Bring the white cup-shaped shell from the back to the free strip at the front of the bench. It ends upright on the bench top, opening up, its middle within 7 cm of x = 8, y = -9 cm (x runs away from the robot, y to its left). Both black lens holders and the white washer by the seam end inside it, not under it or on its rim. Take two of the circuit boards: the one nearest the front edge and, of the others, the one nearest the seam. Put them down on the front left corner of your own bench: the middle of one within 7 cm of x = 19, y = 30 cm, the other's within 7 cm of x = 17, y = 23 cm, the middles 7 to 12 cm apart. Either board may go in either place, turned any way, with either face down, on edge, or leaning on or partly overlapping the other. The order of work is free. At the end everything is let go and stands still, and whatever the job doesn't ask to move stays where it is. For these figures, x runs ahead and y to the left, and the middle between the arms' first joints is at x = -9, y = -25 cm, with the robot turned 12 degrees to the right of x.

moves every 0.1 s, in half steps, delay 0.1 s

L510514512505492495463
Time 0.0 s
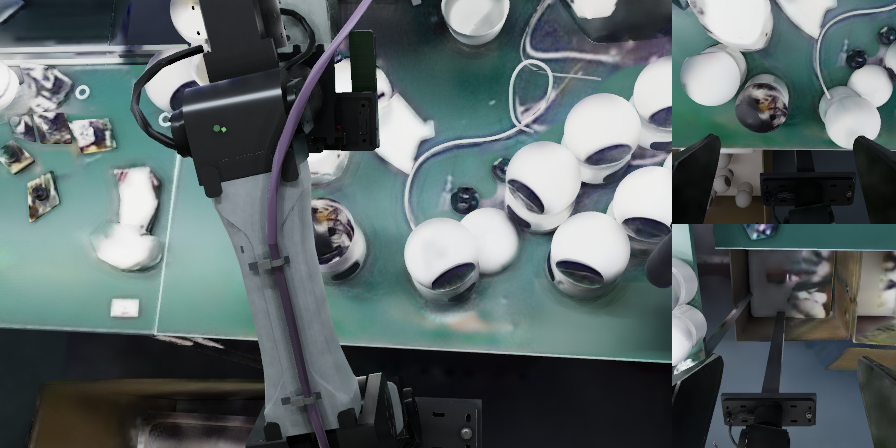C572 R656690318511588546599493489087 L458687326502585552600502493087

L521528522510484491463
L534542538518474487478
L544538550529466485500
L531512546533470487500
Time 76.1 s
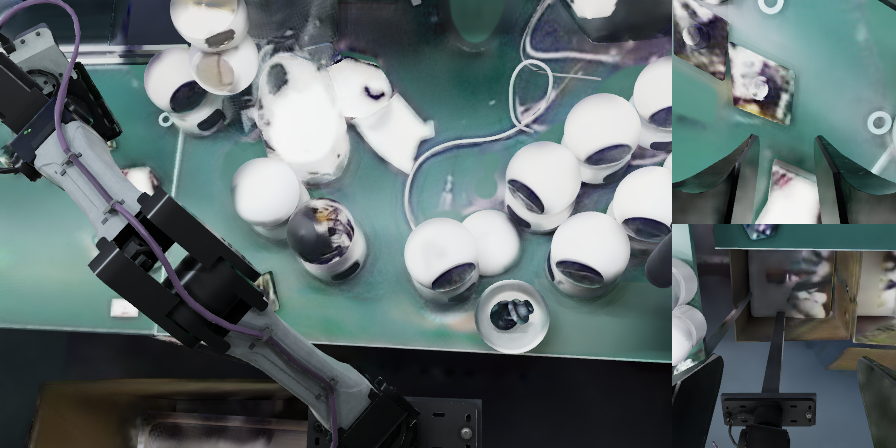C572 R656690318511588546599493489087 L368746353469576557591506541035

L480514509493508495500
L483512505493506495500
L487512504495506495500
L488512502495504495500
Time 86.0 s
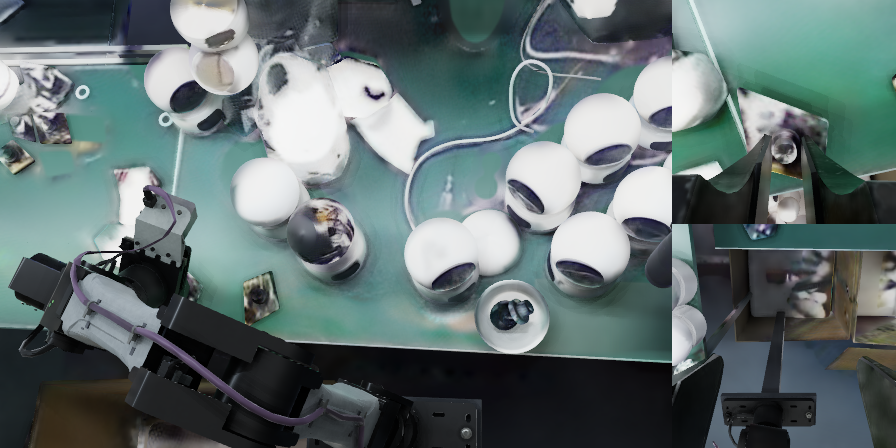C572 R656690318511588546599493489087 L399755300514583553592508462019

L512516502500506490490
L510516504499506492490
L508506503501506494490
L508500503503504496490
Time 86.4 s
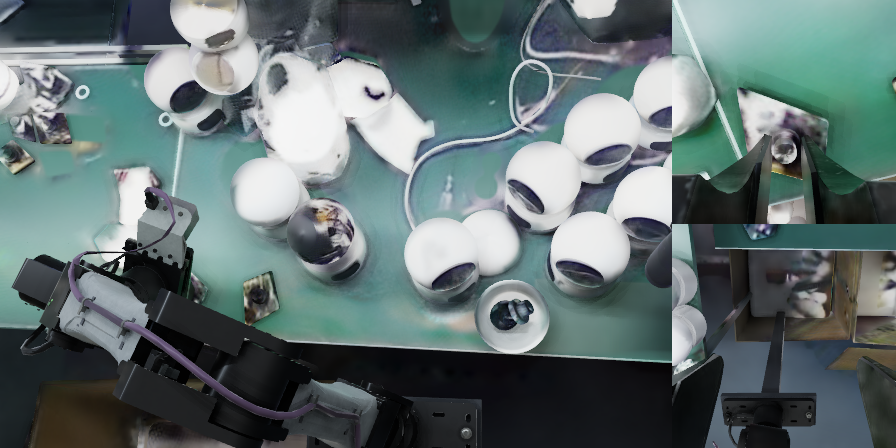C572 R656690318511588546599493489087 L399758299518584552592504462019

L507496505502504498490
L508496503502504498490
L508496503502504498490
L507496505502504498490
L508496503502504498490
L508496503
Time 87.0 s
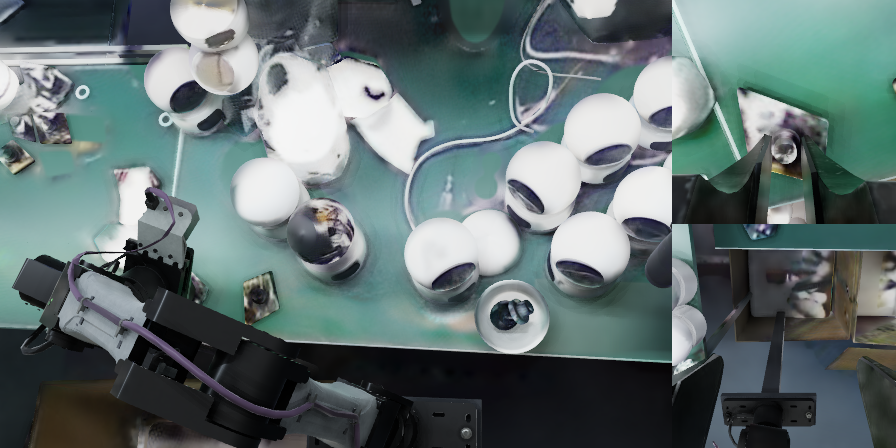C572 R656690318511588546599493489087 L400758300518583552592504461019

L506496503
L504498503
hold
hold
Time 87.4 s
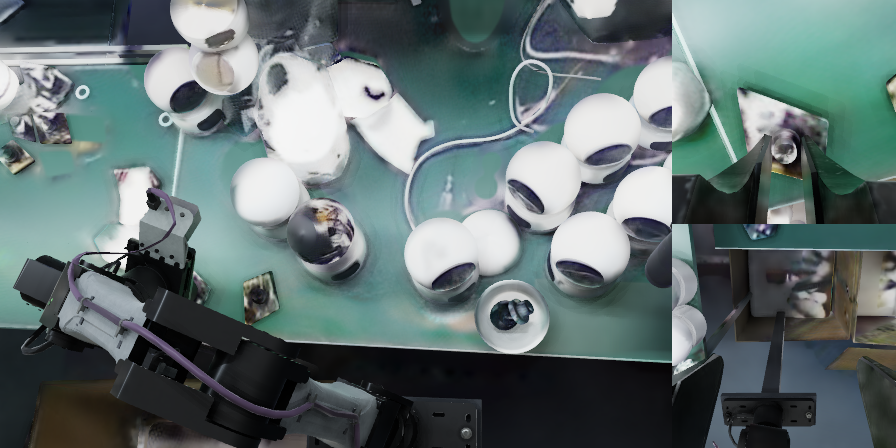C572 R656690318511588546599493489087 L400758300520583553592503461019

hold
L500498500500500500518
L500498500500500500518
L500498500500500500517
hold
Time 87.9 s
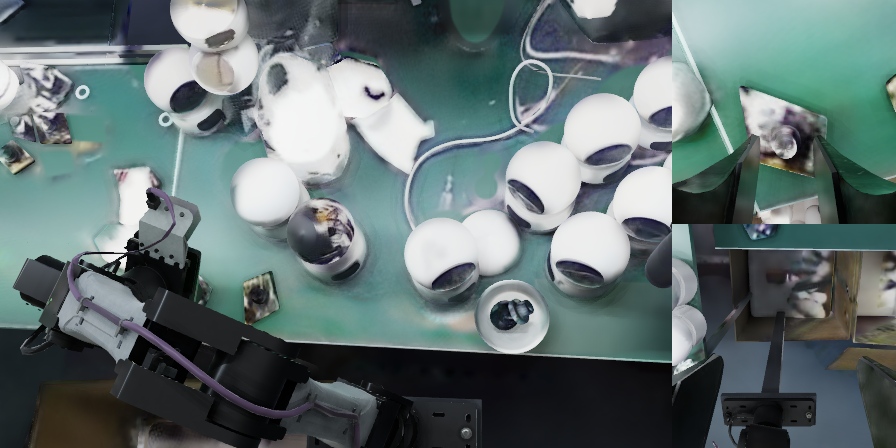C572 R656690318511588546599493489087 L400758300520583553592503461035

hold
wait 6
L497476506505500509494
L496454510509500518494
L491442529513504518500
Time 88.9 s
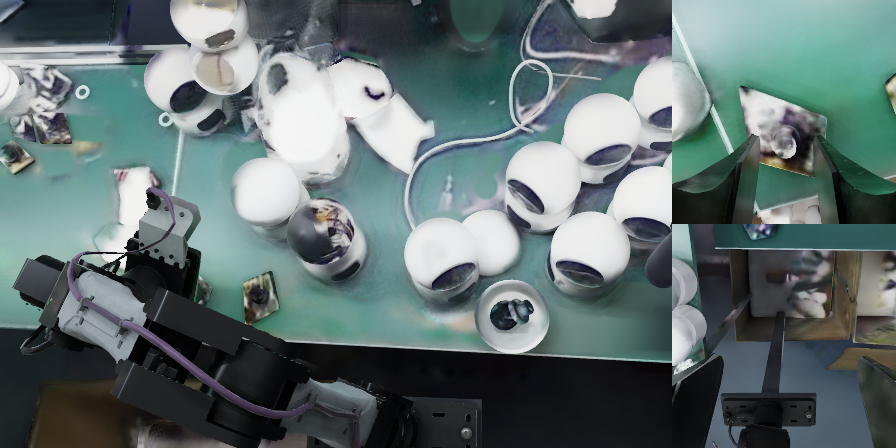C572 R656690318511588546599493489087 L400756300518583553592506461031

L490444547518506515500
L489470569518510503500
L484484585519514493500
L479496590518514487500
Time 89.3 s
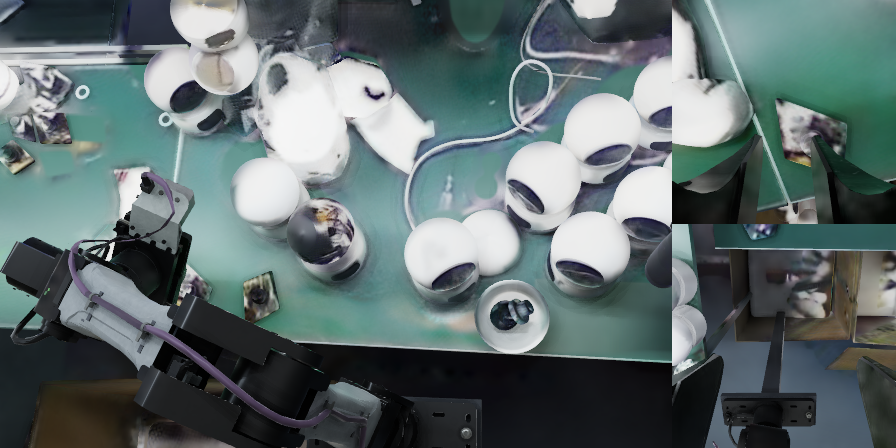C572 R656690318511588546599493489087 L397747309515578560589517457031

L485510589515514480500
L492514588516514478500
L493512590516516478500
L499512567513512484500
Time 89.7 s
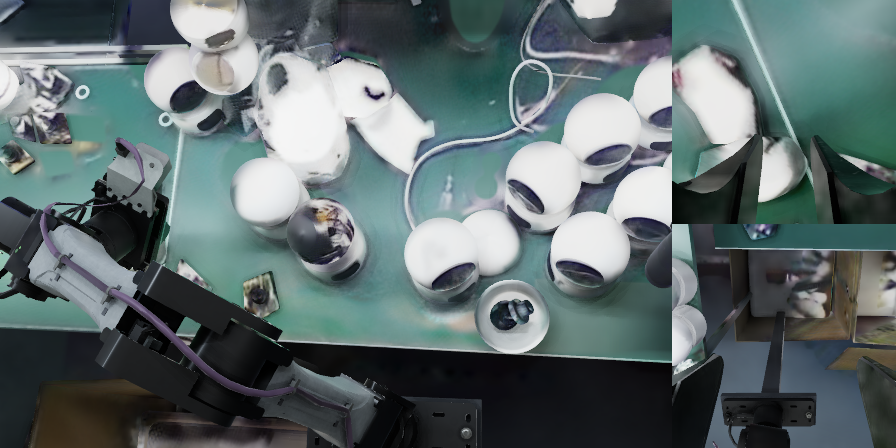C572 R656690318511588546599493489087 L392747323525572565586514451031

L501512567513512484500
L500514571513512482500
L490514587515516480500
L499518567511512484500
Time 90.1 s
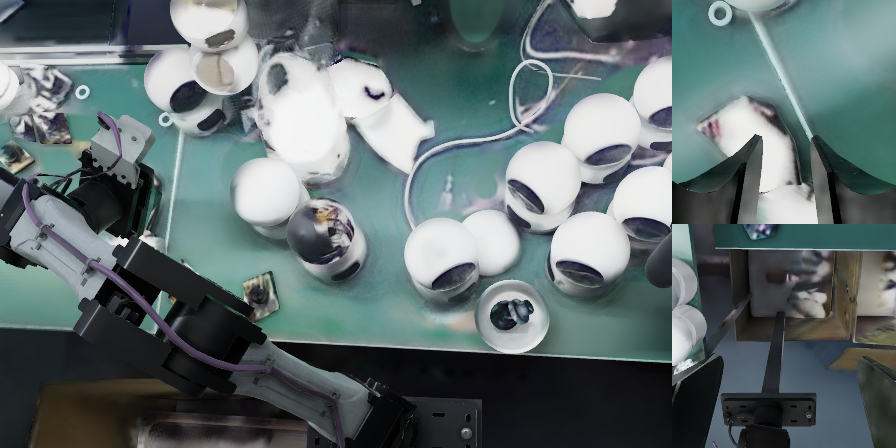C572 R656690318511588546599493489087 L388747334533565568584514447031

L503518565511514482500
L506516564510514479500
L496516574511514482500
L506522564509514481500
